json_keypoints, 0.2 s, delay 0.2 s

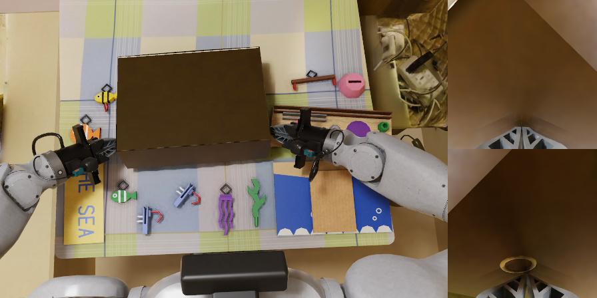R 363 -113 80, 42 77 -48, 81 -8 58, 0. L 353 248 77, 48 -74 -47, -80 -15 -58, 0. Camera 91 11 1116, 22 -1 -98, -5 -100 0
{"right": {"points": [312.3, -205.2, 137.6, 354.5, -112.0, 74.1, 370.7, -113.6, 85.7]}, "left": {"points": [296.1, 336.5, 134.3, 345.2, 246.2, 71.5, 361.3, 249.1, 83.1]}}

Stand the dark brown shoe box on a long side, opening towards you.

{"right": {"points": [338.2, -201.6, 179.4, 378.0, -105.9, 118.1, 395.9, -110.7, 125.6]}, "left": {"points": [319.5, 332.9, 173.6, 365.9, 239.6, 113.2, 383.5, 245.7, 120.6]}}
